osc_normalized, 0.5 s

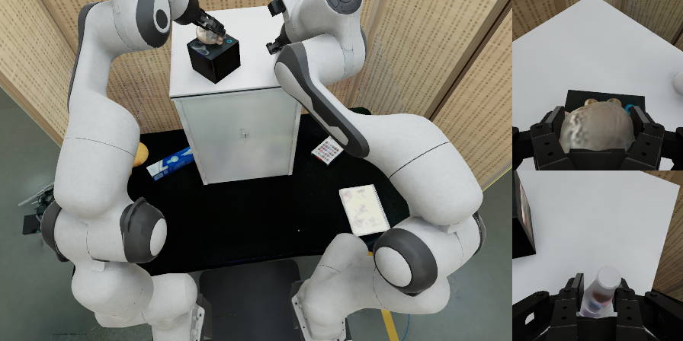R 557 -169 660, 63 21 -75, 42 -90 10, 26. L 600 12 706, 48 -43 -76, -69 -73 -2, 63. Camera -158 -39 1191, 52 -4 -85, -11 -99 -2

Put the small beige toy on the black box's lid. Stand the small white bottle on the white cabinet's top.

[0.018, 0.019, 0.042, 0.016, -0.026, 0.014, -0.42, 0.002, -0.001, -0.030, 0.006, 0.006, 0.006, -0.99]
